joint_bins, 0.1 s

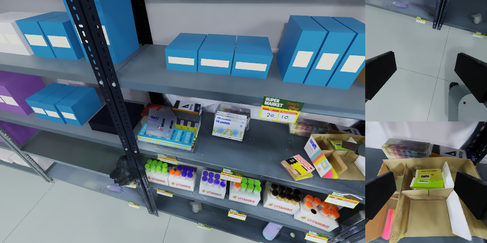R joints 146 -68 -55 -84 31 74 -33, 736 -668 130, 80 -5 -60, -6 -100 0, 88. L joints -87 -89 102 -101 14 45 -17, 417 406 -278, 43 0 -90, -1 -100 -1, 88. Base. Camera 260 2 679, 74 4 -67, 3 -100 -2

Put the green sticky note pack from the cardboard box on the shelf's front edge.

130 128 127 135 128 123 126 254 128 128 128 128 128 128 128 254 128 128 128
